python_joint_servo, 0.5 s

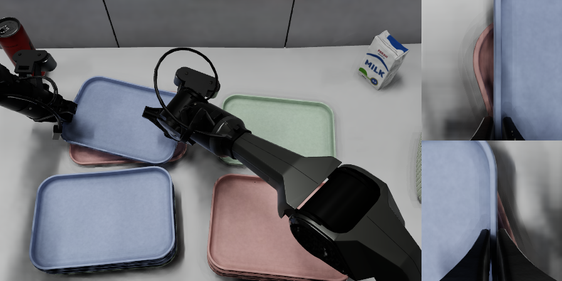R joints 44 138 -115 -18 48 72, 435 53 45, 44 11 -89, -27 -93 -25, 5. L joints 12 124 -85 -27 47 36, 468 286 44, 25 -31 -92, -26 -93 24, 5. Camera 16 -11 724, 50 1 -87, -1 -100 -1
right.servo_j([0.760, 2.416, -1.999, -0.308, 0.837, 1.257])
right.gripper.move(0.005)
left.servo_j([0.205, 2.157, -1.481, -0.469, 0.814, 0.637])
left.gripper.move(0.005)

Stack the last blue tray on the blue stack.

right.servo_j([0.806, 2.237, -1.929, -0.288, 0.951, 1.214])
right.gripper.move(0.000)
left.servo_j([0.220, 1.901, -1.333, -0.435, 0.900, 0.540])
left.gripper.move(0.000)
